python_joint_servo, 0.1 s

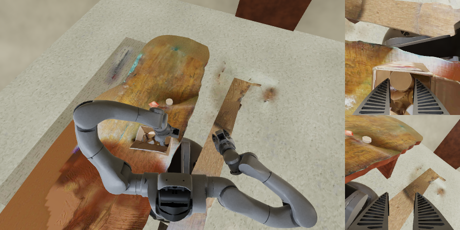R joints -159 -68 92 -166 124 -55 -55, 363 -261 139, 76 1 -65, 32 -88 35, 59. L joints -64 32 122 -140 -98 55 -18, 319 64 114, 14 -5 -99, -98 17 -14, 54. Camera -190 8 1259, 51 1 -86, 3 -100 1
right.servo_j([-2.771, -1.181, 1.602, -2.902, 2.163, -0.953, -0.957])
right.gripper.move(0.059)
left.servo_j([-1.121, 0.558, 2.134, -2.436, -1.709, 0.966, -0.318])
left.gripper.move(0.054)

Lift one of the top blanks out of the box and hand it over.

right.gripper.move(0.060)
left.servo_j([-1.119, 0.544, 2.129, -2.428, -1.726, 0.964, -0.303])
left.gripper.move(0.055)
